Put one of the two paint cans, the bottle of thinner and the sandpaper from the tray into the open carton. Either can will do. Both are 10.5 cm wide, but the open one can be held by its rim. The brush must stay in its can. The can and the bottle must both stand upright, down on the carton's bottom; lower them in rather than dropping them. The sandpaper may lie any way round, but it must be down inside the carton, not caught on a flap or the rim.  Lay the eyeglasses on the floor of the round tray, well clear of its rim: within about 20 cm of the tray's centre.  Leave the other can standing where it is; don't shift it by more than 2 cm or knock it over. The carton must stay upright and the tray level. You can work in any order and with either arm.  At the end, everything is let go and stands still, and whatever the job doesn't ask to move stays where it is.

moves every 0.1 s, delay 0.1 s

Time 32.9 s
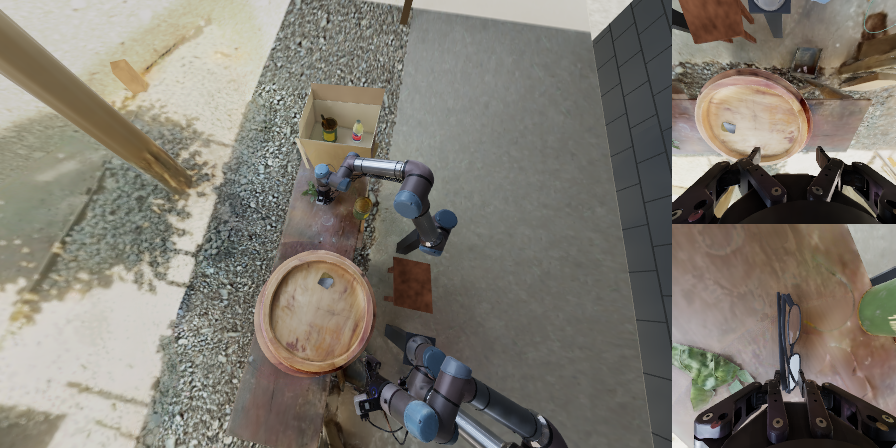C573 R483837387502599484571487431030 L518744179453587510479500402087

R498488493
R498492496
R498495498
R499498500
hold
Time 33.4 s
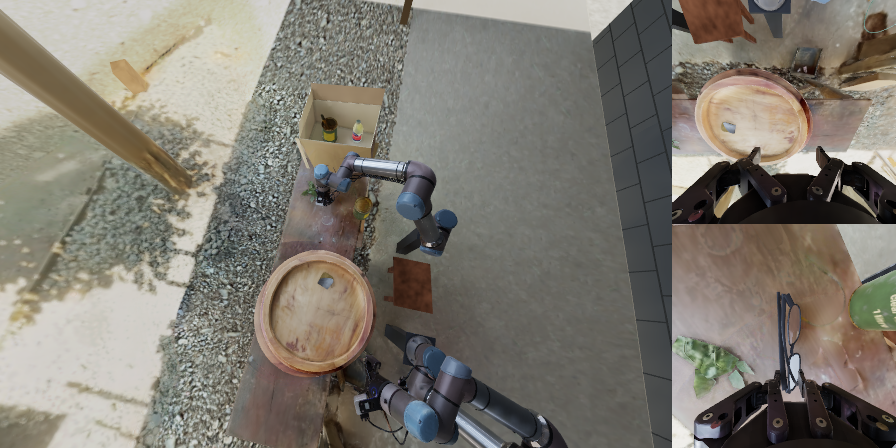C573 R482833384502599484571487431030 L518744179453587510479500402087

hold
R500502501
R500502501
R500502501
R500502501
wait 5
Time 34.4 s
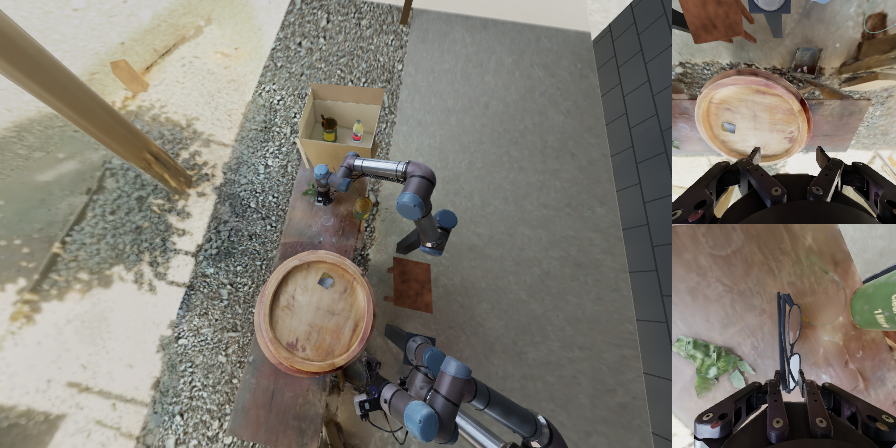C573 R482833385502599484571487431030 L518744179453587510479500402087

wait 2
R500496494
R499492487500502500490
R497484473500505500490
R495476459500507500490
R493467441500512500490
R491461426500515500490
R490456414500520500490
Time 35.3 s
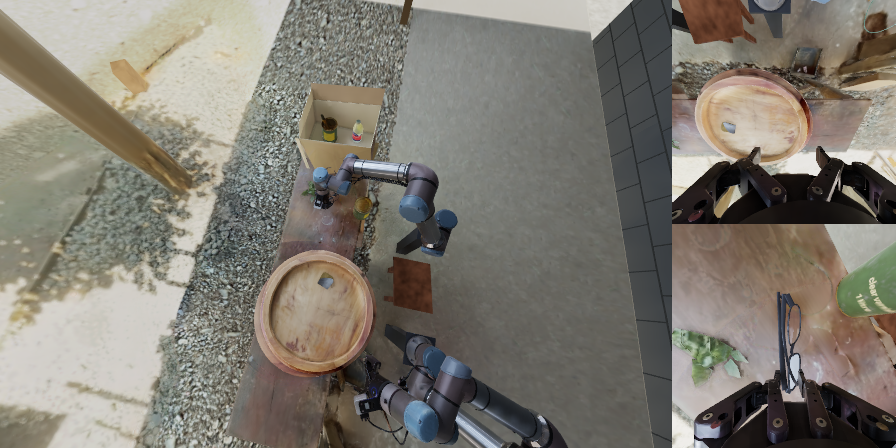C573 R481828376501599484567487427030 L518744179453587510479500402087

R489453406500523500490
R489453401500526500490
R488453398500529500490
R487454396500531500490
R487456395500532500490
